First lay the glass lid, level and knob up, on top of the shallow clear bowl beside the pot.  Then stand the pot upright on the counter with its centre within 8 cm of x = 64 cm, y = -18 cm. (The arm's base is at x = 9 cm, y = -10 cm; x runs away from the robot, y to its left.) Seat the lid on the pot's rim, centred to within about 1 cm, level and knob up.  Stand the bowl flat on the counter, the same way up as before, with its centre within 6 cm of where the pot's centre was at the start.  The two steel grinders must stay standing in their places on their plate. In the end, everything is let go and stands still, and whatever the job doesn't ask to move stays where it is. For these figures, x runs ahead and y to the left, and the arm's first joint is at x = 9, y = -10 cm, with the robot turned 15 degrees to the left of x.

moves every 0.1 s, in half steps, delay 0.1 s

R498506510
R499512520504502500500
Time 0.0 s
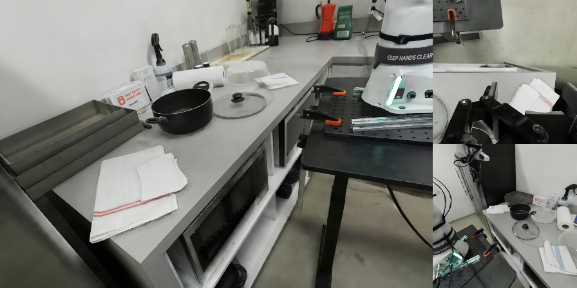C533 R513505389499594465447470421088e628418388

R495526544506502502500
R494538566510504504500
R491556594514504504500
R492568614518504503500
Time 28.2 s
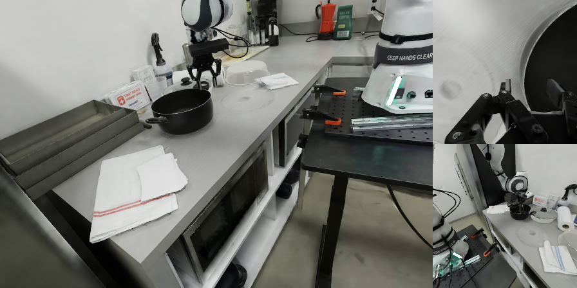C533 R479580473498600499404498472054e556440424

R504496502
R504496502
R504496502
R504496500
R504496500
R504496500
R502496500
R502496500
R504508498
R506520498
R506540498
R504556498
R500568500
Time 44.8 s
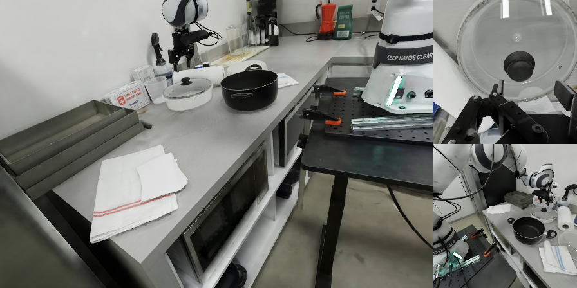C533 R448573526481597513434498425072e546472444

R500530514502498492500
R504526510502498492500
R506526510502498492500
R508526508500498492500
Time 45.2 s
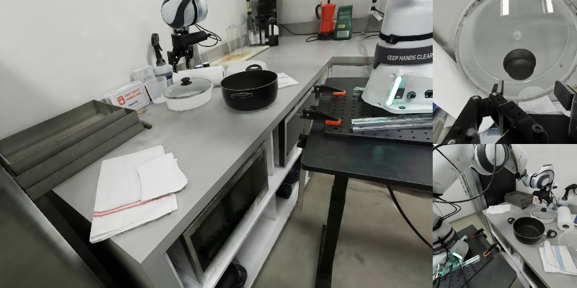C533 R448573527481597513434498425072e546474444

R508526508500498492500
R508526508500498492500
R508526508502498494500
R508526508502498494500
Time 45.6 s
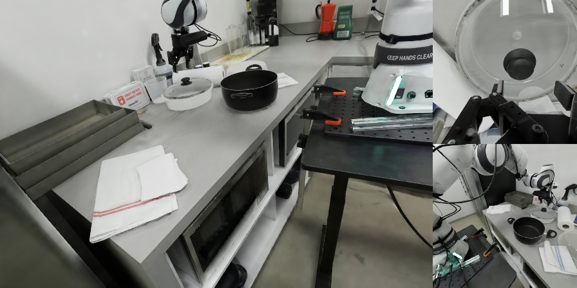C533 R448573527482597513434498425072e546474444

R508526508502498494500
R508526508502498494500
R508526508502498494500
R508526508502498494500
R508536510502498494500
R506542510502500494500
R502552510
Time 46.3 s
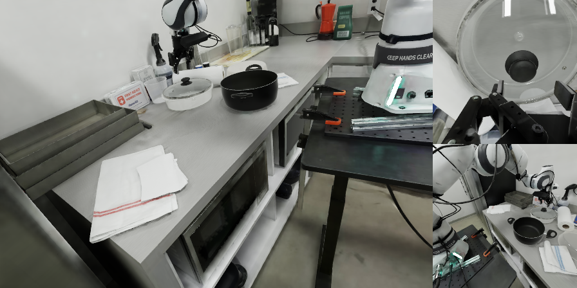C533 R449576527483598513434499425072e546476445

R498556508
R496552508
R496546508
R496536508
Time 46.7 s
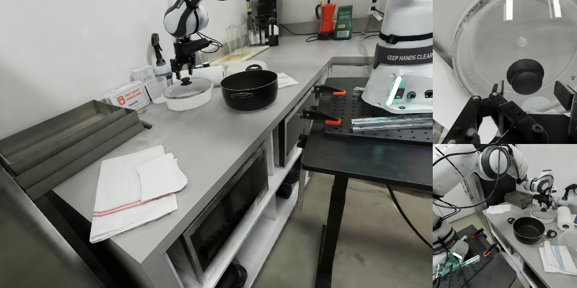C533 R449583527484598513434499425072e545481445

R496528508
R494522510
R494520510
R496514508502502502460
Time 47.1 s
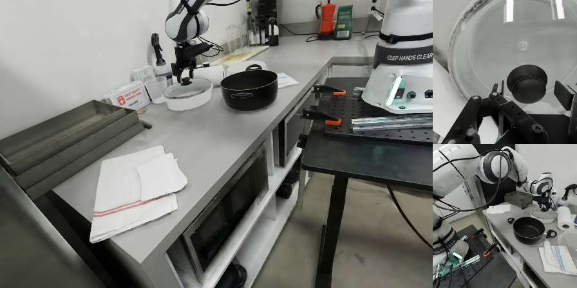C533 R449586527485598513434500424072e545484446

R498508506502502500460
R498502504502500502460
R498498502502500502460
R498496500502500502460
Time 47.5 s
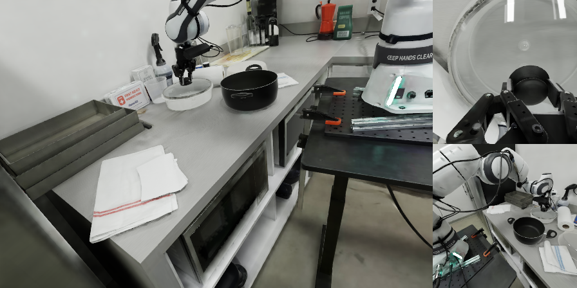C533 R449587528485598513434500424047e545485446

R500498496502500500460
R500498496502500500460
R500498496502502500460
R500498496
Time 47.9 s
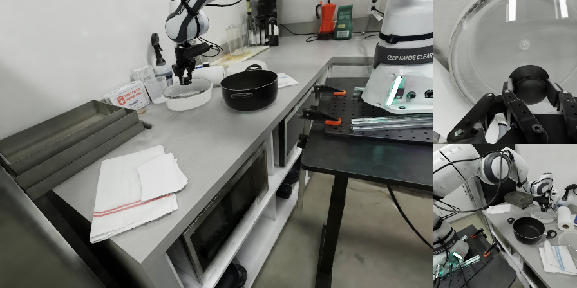C533 R449587528485598513435500424047e545485446

R500498496
R500498496
R500498496
R500498496
R500498496
R502498496
R502498496
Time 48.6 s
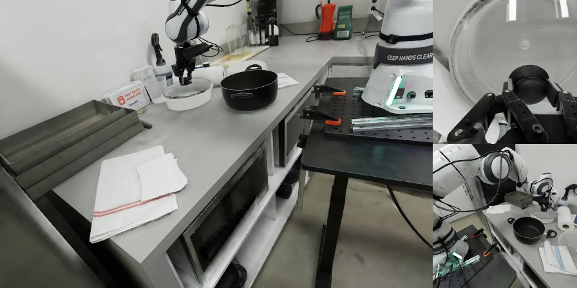C533 R449587528485598514434500425047e544484446

R502498496
R502498496
R502498496
R504490496
R506482494
R514474490
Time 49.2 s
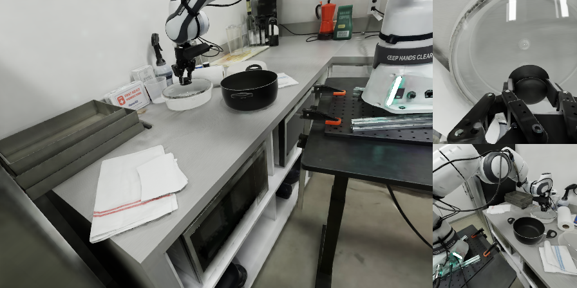C533 R449586528485598514434500425047e545483446

R520464487
R529454483
R537446481
R535422483
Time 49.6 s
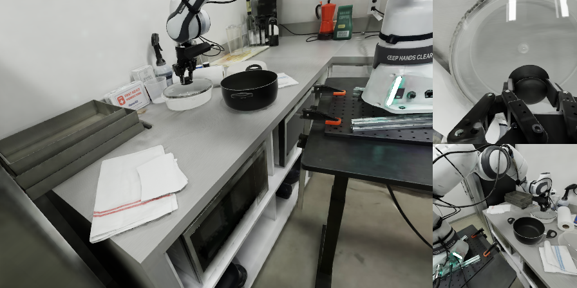C533 R451585526485598514433500425047e545478445

R533404483
R528378487
R526362489
R543356481
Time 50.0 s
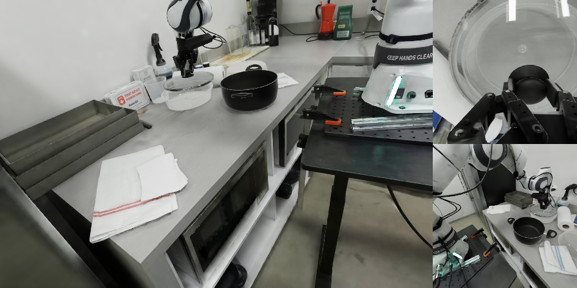C533 R454573524484598515433500426047e549466442

R563358472
R601386455498496496490
R632414440496494494490
R656444429498494496490
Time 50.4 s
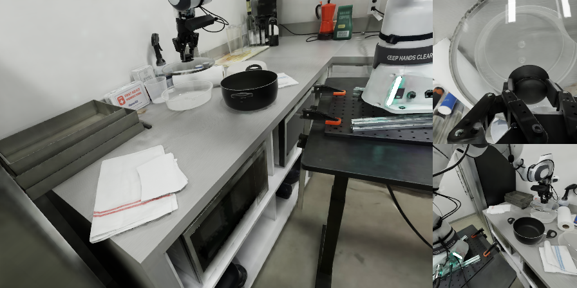C533 R460558522483597515432500427047e554453439

R668460425498492498490
R672468423500492500490
R672470421500492500490
R662466425500494502490
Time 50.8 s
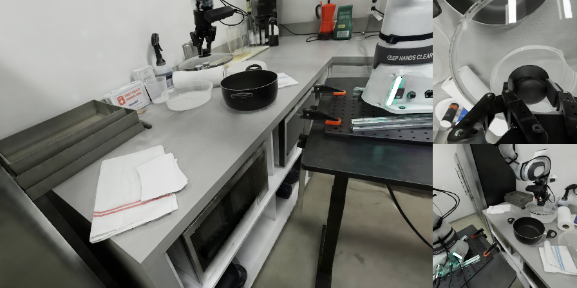C533 R485556511486598514432501427047e567435431

R652462429500494504490
R632462440502492504490
R614462448502492506490
R591468459502494506490
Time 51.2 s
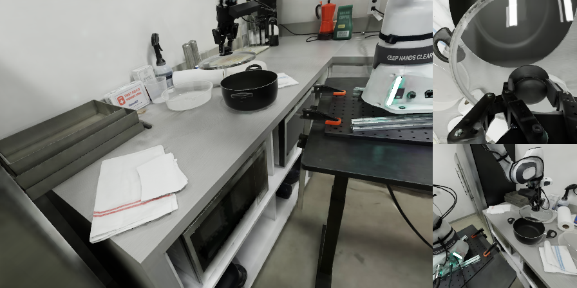C533 R504555502487598513432501427047e578426424

R573474470502494506490
R549488482504494506490
R534498493504494506490
R516504503504494506490
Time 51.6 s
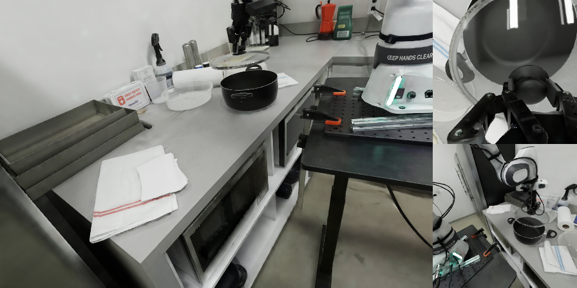C533 R517556495487598513432501426047e585422420

R506506510502494504490
R497504518502494504490
R491504522502494504490
R487504526504496504490
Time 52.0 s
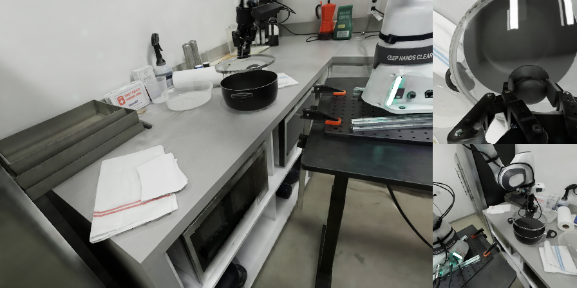C533 R520559493487598513433500426047e585422420

R485504526504496504490
R485498526502496504490
R485494524502496504490
R483488525502496506490
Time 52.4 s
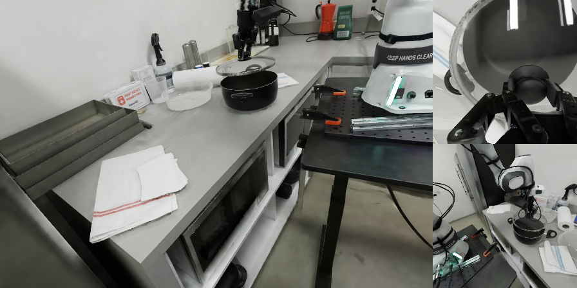C533 R520562493487598513433501426047e584422420

R483486527502494506490
R483486527502494504490
R483486525504494504490
R483486525504494504490
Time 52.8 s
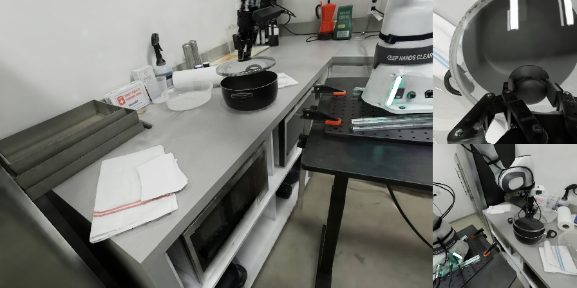C533 R520562494486598513433500426047e584422421

R483486525504494504490
R483486525502494504490
R483486525502494504490
R483486525502494504490
R483486525502496504490
R483486525502496504490
R485488522502496504490
R485488522
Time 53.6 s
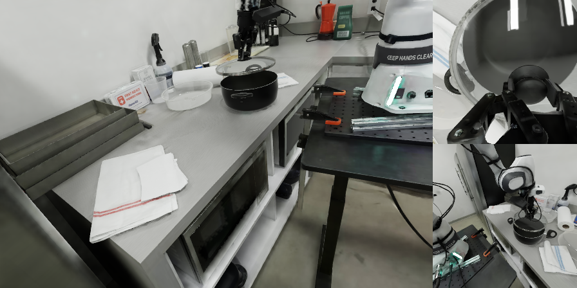C533 R520562494486598513433500426047e584422421

R485488520
R485488520
R485488520
R483488521
R485488520
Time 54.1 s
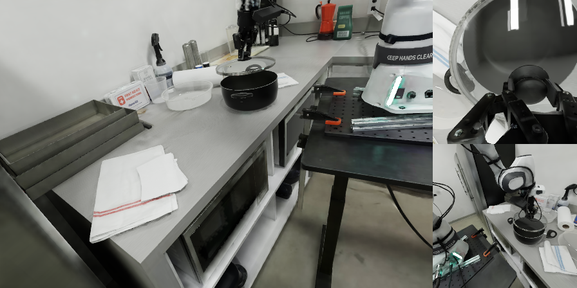C533 R520561494486598513433500426047e584422421

R485490518
R489492516
R488494514
R488494514
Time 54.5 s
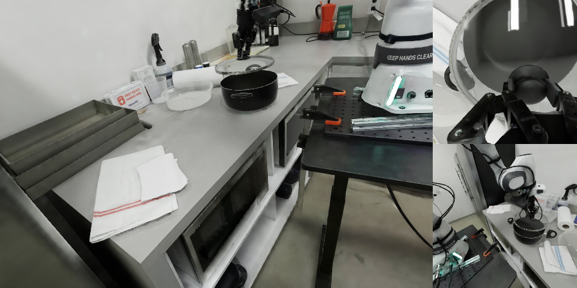C533 R519561495485598513433500425047e584422421

R488494512
R488494512
R488494514
R490494514
R490494514
R490494514
R488494512
R488494512
R490496512
R492498510
R492498510
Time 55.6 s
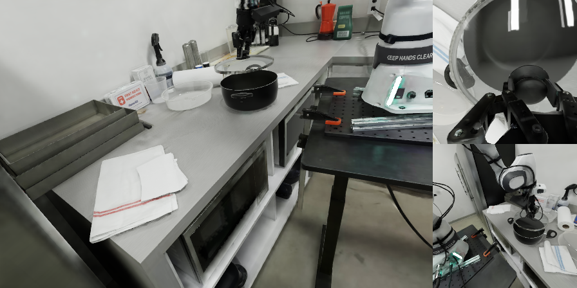C533 R519560496484598514434500425047e584422421

R492498508
R492498508
R492498508
R492498508
R492498508
R494500508
R496500506
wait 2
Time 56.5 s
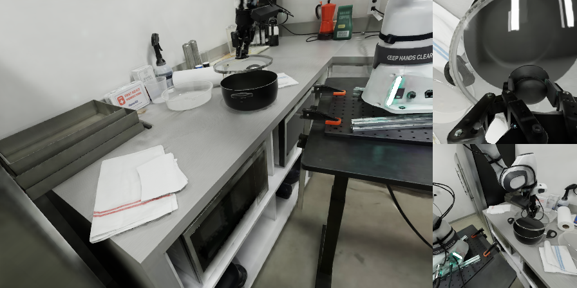C533 R518560497484598514434500425047e584423421

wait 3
R506508494
R510516490
R517532481
R525546475
